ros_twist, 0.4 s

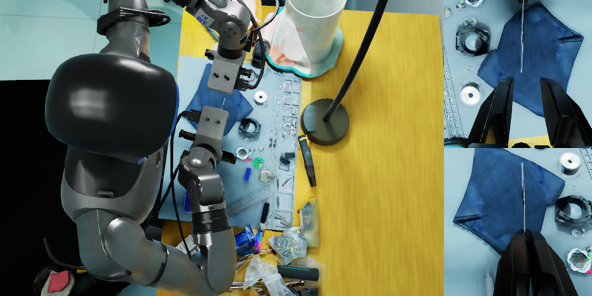R 134 120 62, 14 70 -70, 98 -21 -1, 2. L 146 205 91, -9 -35 -93, -98 19 3, 23. Camera 165 -155 915, -2 27 -96, 100 6 0

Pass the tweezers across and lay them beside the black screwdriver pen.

right_twist: {linear: {x: -0.001, y: 0.000, z: 0.000}, angular: {x: 0.00, y: 0.00, z: 0.00}}
right_gripper: {position: 0.000}
left_twist: {linear: {x: 0.002, y: 0.000, z: 0.000}, angular: {x: 0.00, y: 0.00, z: 0.00}}
left_gripper: {position: 0.023}
